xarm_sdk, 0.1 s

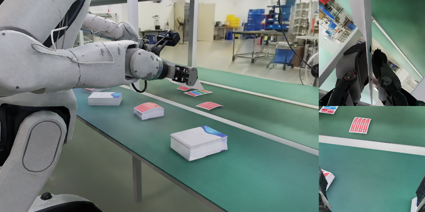R 351 -233 196, 95 17 -27, 17 -99 -1, 120. L 568 178 175, 82 11 -56, -51 59 -63, 2. Camera -267 -864 370, 60 73 -31, 77 -64 0
right.set_servo_cartesian([351.3, -232.5, 195.6, -177.7, -74.1, 7.7])
right.set_gripper_position(850)
left.set_servo_cartesian([567.6, 178.2, 174.7, -131.9, 32.3, -108.3])
left.set_gripper_position(11)

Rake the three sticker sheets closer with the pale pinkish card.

left.set_servo_cartesian([537.2, 183.3, 177.0, -133.2, 31.4, -109.0])
left.set_gripper_position(0)
